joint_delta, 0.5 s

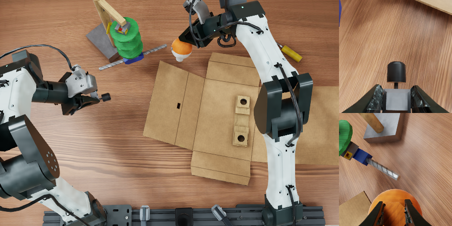R joints 14 139 126 -51 -44 -22, 517 -10 135, 16 77 -62, 76 -50 -42, 21. L joints 21 107 75 -66 45 99, 334 253 123, 19 -67 -72, -96 -27 -1, 22. Camera 20 2 890, 32 4 -95, -1 -100 -5

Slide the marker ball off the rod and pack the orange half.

R487441489461447627479 L444339380504524497478
